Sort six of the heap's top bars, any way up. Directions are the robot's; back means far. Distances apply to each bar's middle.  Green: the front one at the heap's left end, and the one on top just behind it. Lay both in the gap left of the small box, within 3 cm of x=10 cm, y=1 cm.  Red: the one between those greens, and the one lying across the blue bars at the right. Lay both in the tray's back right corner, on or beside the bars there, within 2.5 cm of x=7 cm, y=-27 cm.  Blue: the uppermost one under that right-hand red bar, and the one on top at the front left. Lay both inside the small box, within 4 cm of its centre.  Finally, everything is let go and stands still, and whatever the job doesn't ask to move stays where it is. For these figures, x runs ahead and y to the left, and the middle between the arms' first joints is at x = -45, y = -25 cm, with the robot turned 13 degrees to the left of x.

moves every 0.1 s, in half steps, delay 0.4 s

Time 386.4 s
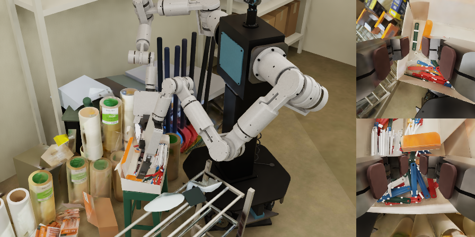C535 R463824652493585448401501515030e459701785 L460814591469594486489511599033e547755562

L500500500500500500512
hold
hold
L500500500500500500511
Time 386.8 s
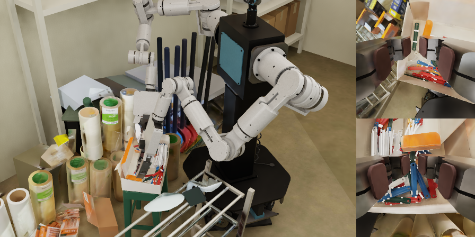C535 R463824652493585448401501515030e459701785 L460814591469594486489511599034e547755562

hold
hold
L500500500500500500511
hold
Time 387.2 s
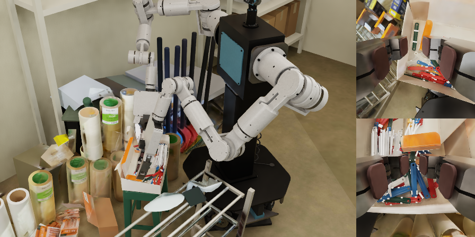C535 R463824652493585448401501515033e459701785 L460814591469594486489511599039e547755562

hold
L500500500500500500511
R500500500500500500506
hold
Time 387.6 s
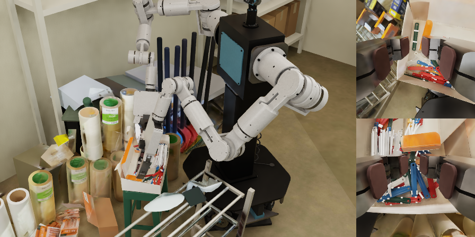C535 R463824652493585448401501515032e459701785 L460814591469594486489511599032e547755562

L500500500500500500511
R499500502500500500507
hold
L500500500500500500511
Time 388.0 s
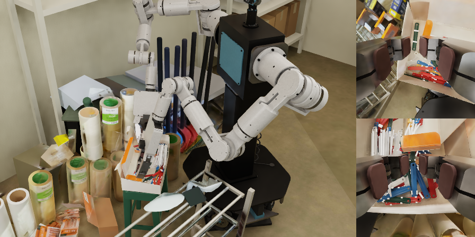C535 R463824652493585448401501515028e459701785 L460814591469594486489511599034e547755562

R499500497500500500506
R500500500
L500500500500500500511
R500500500500500500506
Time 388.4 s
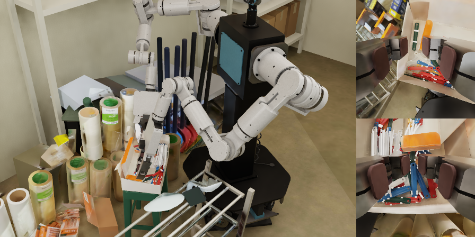C535 R463824652493585448401501515030e459701785 L460814591469594486489511599038e547755562

hold
L500500500500500500511
hold
hold
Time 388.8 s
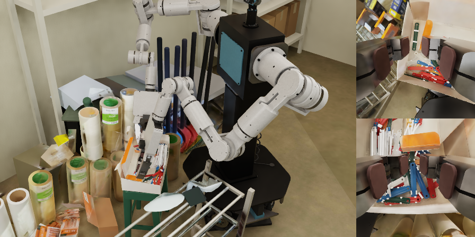C535 R463824652493585448401501515034e459701785 L460814591469594486489511599032e547755562

L500500500500500500512
hold
hold
L500500500500500500510
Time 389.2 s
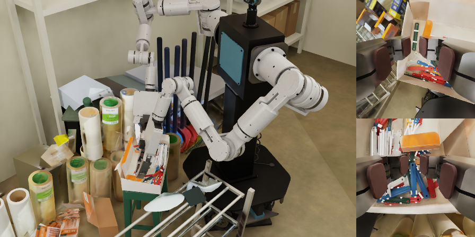C535 R463824652493585448401501515031e459701785 L460814591469594486489511599034e547755562

hold
hold
L500500500500500500512
hold
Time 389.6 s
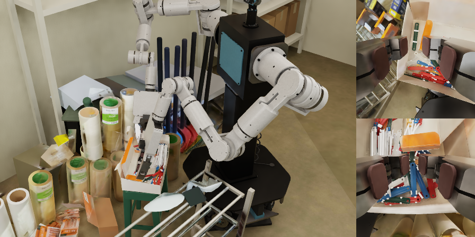C535 R463824652493585448401501515029e459701785 L460814591469594486489511599038e547755562

R501500498500500500505
R499502497 L500500500500500500511
R501504498
R501504498500500500506
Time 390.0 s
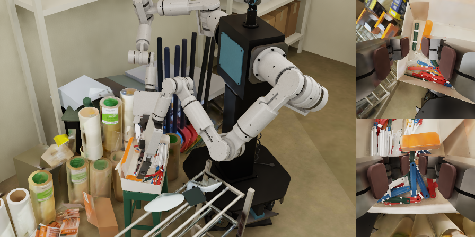C535 R463824652493585448401501515031e459701785 L460814591469594486489511599033e547755562

R501504498 L500502500500500500511
R500506500
R500506500500500500506
R501504498 L500500500500500500511
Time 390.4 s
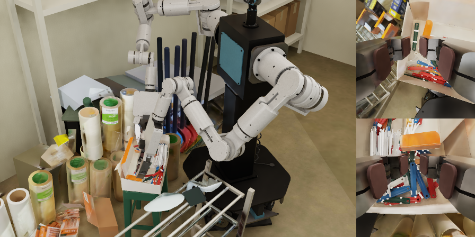C535 R463824652493585448401501515032e459701785 L460814591469594486489511599035e547755562

R501504498e498492493
R500504500500500500506e498490493
L500500500500500500511
R500502500
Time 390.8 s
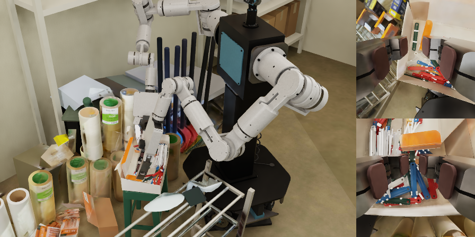C535 R463825652493585448401501515029e459701785 L460814591469594486489511599038e547755562

R500504500
R500500500 L500500500500500500511
R500500500
hold
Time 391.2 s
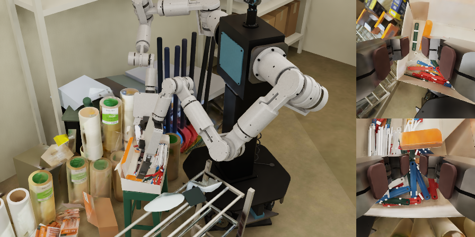C535 R463826652493585448401501515031e459701784 L460814591469594487489511599032e547755562

R500500500 L502500501500500500511
R499496502
R501496503
L500500500500500500511
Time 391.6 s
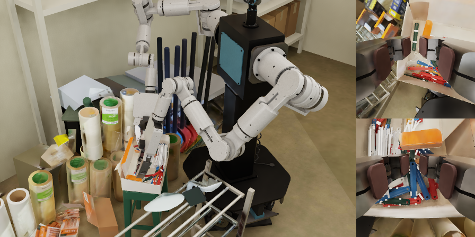C535 R463826652493585448401501515031e459701784 L460814591469594487489511599034e547755562

hold
hold
R500500500500500500505 L500500500500500500511
hold
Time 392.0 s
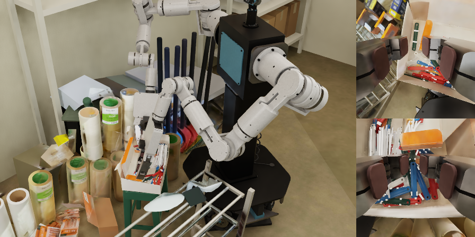C535 R463826652493585448401501515032e459701784 L460814591469594486490511599038e547755562

hold
L500500500500500500512
hold
hold
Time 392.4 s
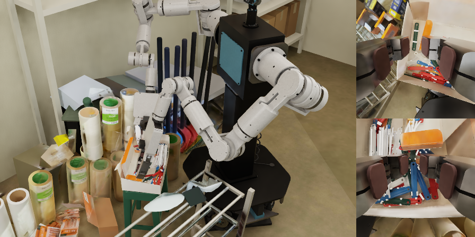C535 R464826652493585448401501515031e459701784 L460814591469594486490511599031e547755562

L500500500500500500510
R500500500500500500506
hold
L500500500500500500512
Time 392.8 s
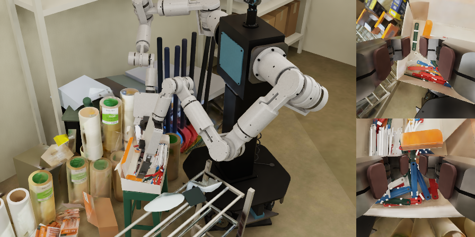C535 R464826652493585448401501515029e459701784 L460814591469594486490511599035e547755562

R500500500500500500505
hold
L500500500500500500511
R500500500500500500505
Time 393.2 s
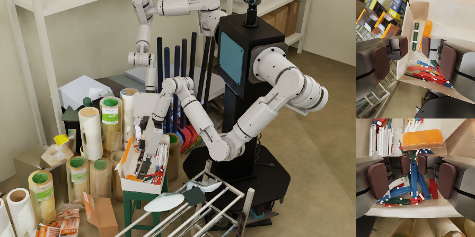C535 R464826652493585448401501515030e459701784 L460814591469594486490511599038e547755562

hold
L500500500501500498511
hold
hold
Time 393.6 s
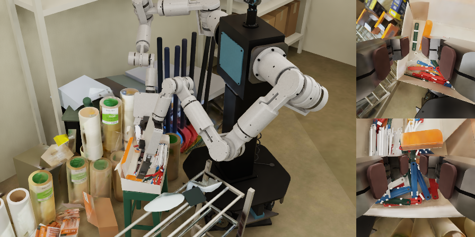C535 R464826652493585448401501515033e459701784 L460814591469594486490511599032e547755562

L500498500500500500511
hold
hold
L500502500500500500511
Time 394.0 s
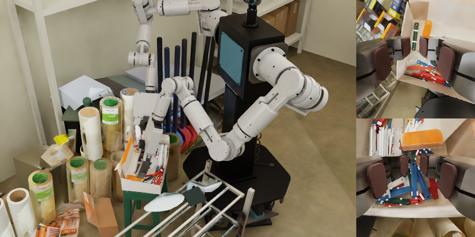C535 R464826652493585448401501515032e459701784 L460814591469594487490511599035e546755562

hold
R500500500500500500506
L500500500500500500511
hold
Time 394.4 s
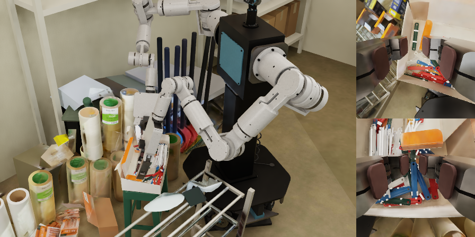C535 R464826652493585448401501515029e459701784 L460814591469594487489511599038e546755562

R497500501500500500506
L500500500500500500512
hold
R501500498500500500506
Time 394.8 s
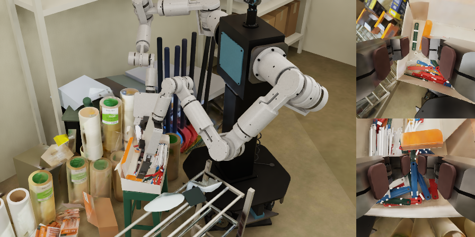C535 R464826652493585448401501514030e459700784 L460814591469594487489511599032e546755562

L500500500500500500510
hold
R500500500500500500506
L500500500500500500512
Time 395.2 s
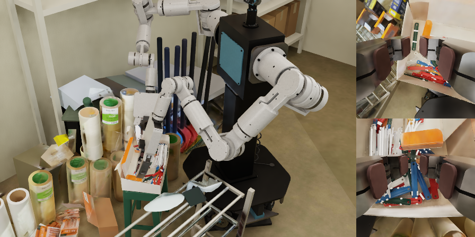C535 R464826652493585448401501515033e459700784 L460814591469594487489511599035e546755562

R500502500
hold
R502502501 L500500500500500500511
R502504501
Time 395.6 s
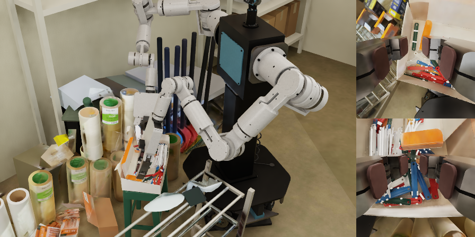C535 R464826652493585448401501515031e459700784 L460814591469594487489511599038e546755562

hold
R500502500 L500500500500500500511
R500502500
hold
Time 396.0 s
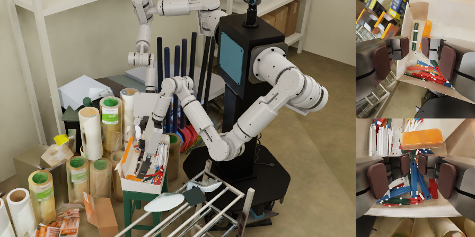C535 R464826652493585448401501515031e459701784 L460814591469594487489511599033e546755562

Re498492495 L500500500500500500511
hold
hold
L500500500500500500511
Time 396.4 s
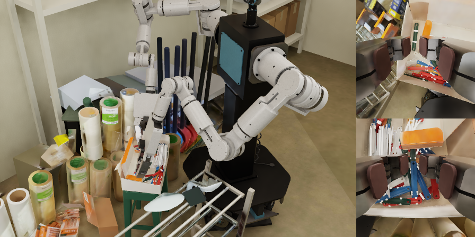C535 R464826652493585448401501515032e459701784 L460814591469594487489511599034e546755562

hold
hold
L500500500500500500511
hold
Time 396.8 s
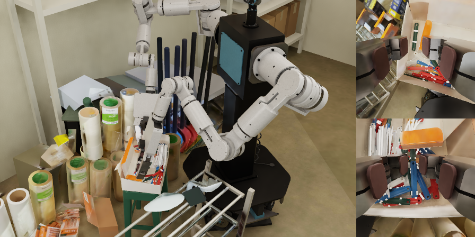C535 R464826652493585448401501514032e458700784 L460814591469594487489511599038e546755562

hold
L500500500500500500512
hold
hold
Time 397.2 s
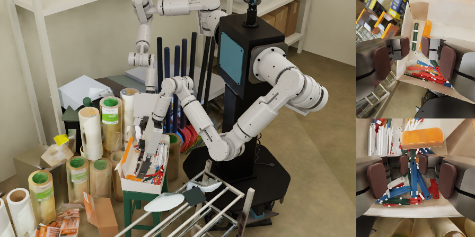C535 R464826652493585448401501514032e458700784 L460814591469594487489511599031e546755562

L500500500500500500511
hold
hold
L500500500500500500511
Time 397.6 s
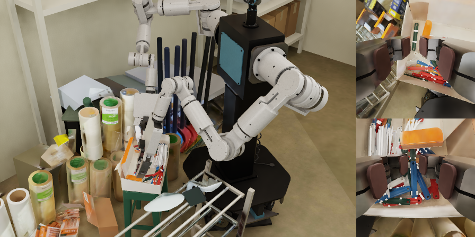C535 R464826652493585448401501514032e458700784 L460814591469594487489511599035e546755562

hold
hold
L500500500500500500511
hold
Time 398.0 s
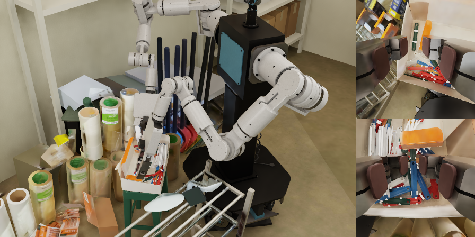C535 R464826652493585448401501514032e458700784 L460814591469594487489511599039e546755562

hold
L500500500500500500511
hold
hold
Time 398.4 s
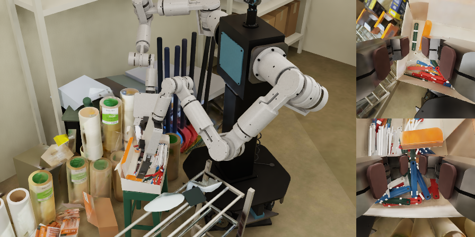C535 R464826652493585448401501514032e458700784 L460814591469594487489511599032e546755562

L500500500500500500511
hold
hold
L500500500500500500511
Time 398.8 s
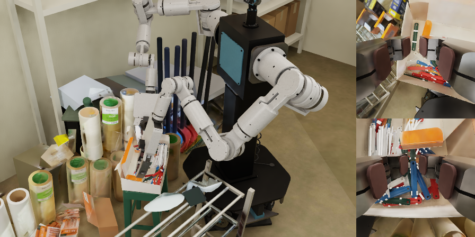C535 R464826652493585448401501514032e458700784 L460814591469594487489511599034e546755562

hold
hold
L500500500500500500511
hold
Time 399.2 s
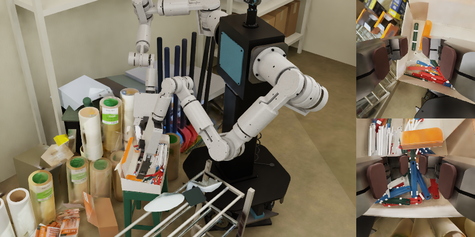C535 R464826652493585448401501514032e458700784 L460814591469594487489511599038e546755562

hold
L500500500500500500512
hold
hold
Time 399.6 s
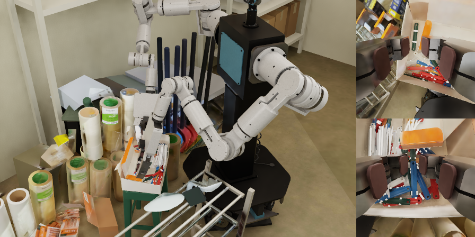C535 R464826652493585448401501514032e458700784 L460814591469594487489511599031e546755562

L500500500500500500511
hold
hold
L500500500500500500511
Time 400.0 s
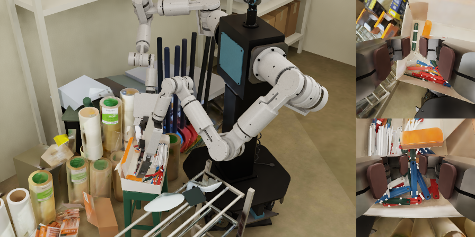C535 R464826652493585448401501514032e458700784 L460814591469594487490510599035e546755562

hold
R500500500500500500495
R500500500500500500495 L500500500500500500511
R500502500500500500495
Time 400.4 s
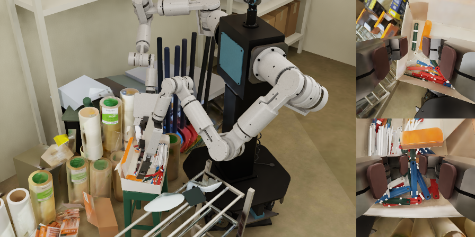C535 R464826652493585448401501514032e458700784 L460814591469594487489511599039e546755562

R500502500500500500495
L500500500500500500511
R500502500
R501502498
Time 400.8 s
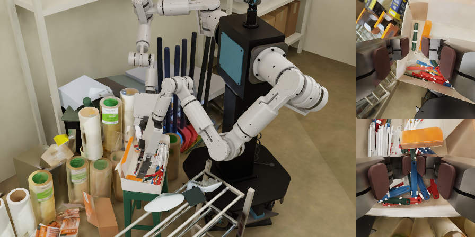C535 R463826652493585448401501515022e458700784 L460814591469594487490510599032e546755562

L501500498500500500511
hold
hold
R499498496 L500500500500500500511
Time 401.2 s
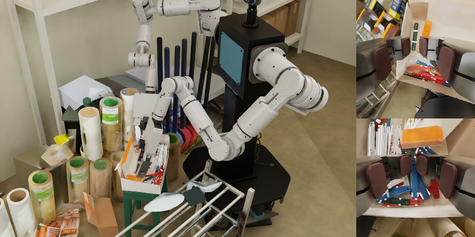C535 R463827652493585448401501515018e458700784 L460814591469594487490511599034e546755562

R498498493500502500500
R498496489495502502500
R497490484488500504500 L500502500500500500511
R498488487485500507500
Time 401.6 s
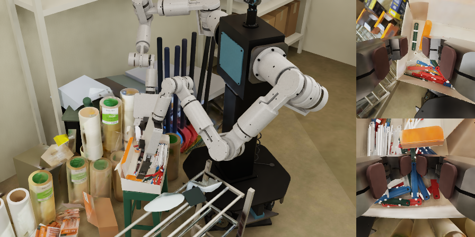C535 R464827652493585448401501515018e458700784 L460814591469594487489511599038e546755562

R497488490483500511500e506504524
R502486488483498511500e507510526 L500500500500500500512
R502484488485496512500
R502484488481498510500
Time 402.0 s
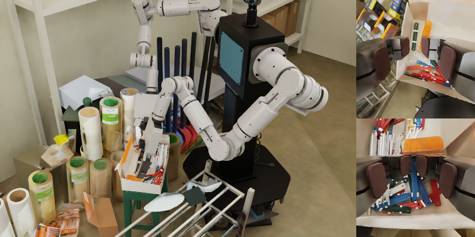C535 R463825648491582443401499515018e459701785 L460814591469594487489511599031e546755562

R503484491479498511500 L500500500500500500511
R503480486496500511500
R504474478516502510500
R506474477510500508500 L500500500500500500511
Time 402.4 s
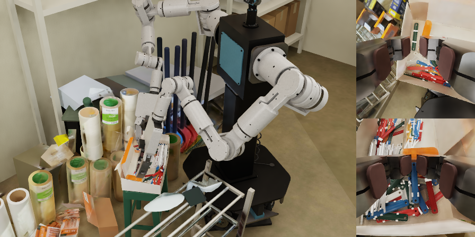C535 R462823646485574435401493515018e460704790 L460814591469594487490511599029e546755562

R505488487
Re498494495
Re497490497 L500500500500500500511
hold
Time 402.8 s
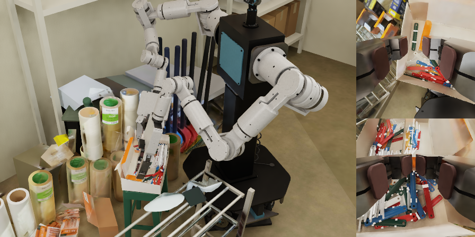C535 R463817642479571433402485514018e461710790 L460814591469594487490510599039e546755562

hold
L500500500500500500511
hold
hold
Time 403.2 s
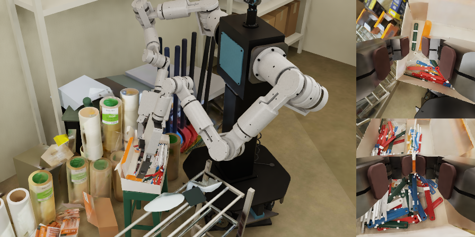C535 R463817642479571433402484515018e460709788 L460814592469594487490510599032e546755562

L500500500500500500511
hold
hold
L500500500500500500511
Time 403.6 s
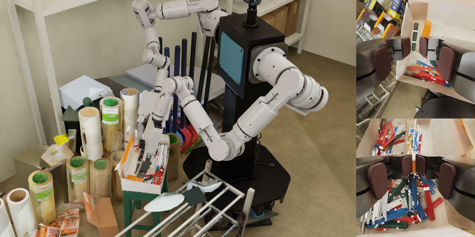C535 R463817642479571433402484515018e460709788 L460814592469594487490510599034e546755562

hold
hold
L500500500500500500511
hold
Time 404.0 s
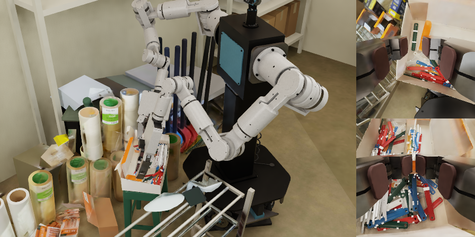C535 R463817642479571433402484515018e460709788 L460814592469594487490510599038e546755562

hold
L500500500500500500512
hold
hold
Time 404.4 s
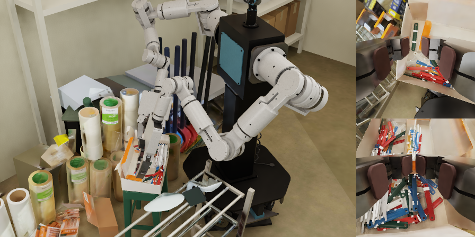C535 R463817642479571433402484515018e460709788 L460814592469594487490510599031e546755562

L500500500500500500510
hold
hold
L500500500500500500512
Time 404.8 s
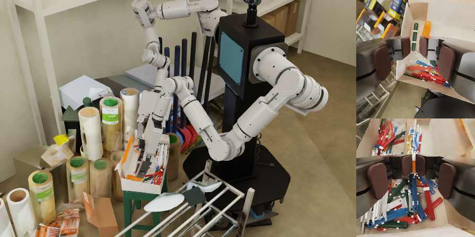C535 R463817642479571433402484515018e460709788 L460814592469594487490510599035e546755562

hold
hold
L500498500500500500511
hold
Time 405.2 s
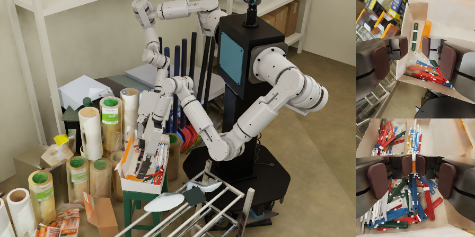C535 R463817642479571433402484515018e460709788 L460814592469594487490510599038e546755562

hold
L500502500500500500511
hold
hold
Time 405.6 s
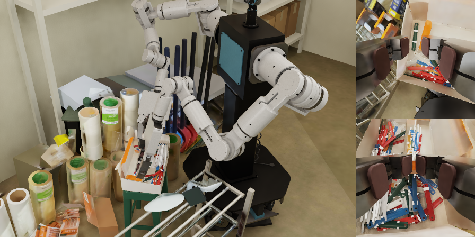C535 R463817642479571433402484515018e460709788 L460814591469594487489511599033e546755562

L500498500500500500511
hold
hold
L498500499500500500511
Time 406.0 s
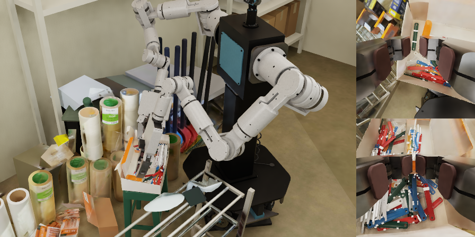C535 R463817642479571433402484515018e460709788 L460814591469594487489511599035e546755562

hold
hold
L500500500500500500511
hold
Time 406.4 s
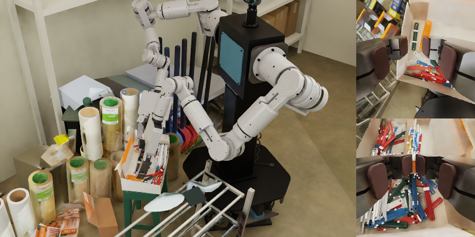C535 R463817642479571433402484515018e460709788 L460814591469594487489511599038e546755562

hold
L500500500500500500511
hold
hold
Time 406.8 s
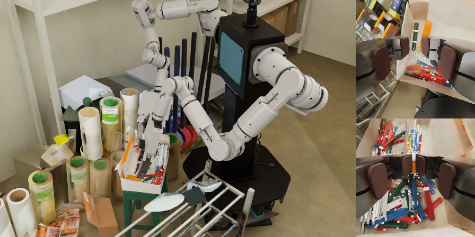C535 R463817642479571433402484515018e460709788 L460814591469594487489511599032e546755562

L500500500500500500511
hold
hold
L500500500500500500512
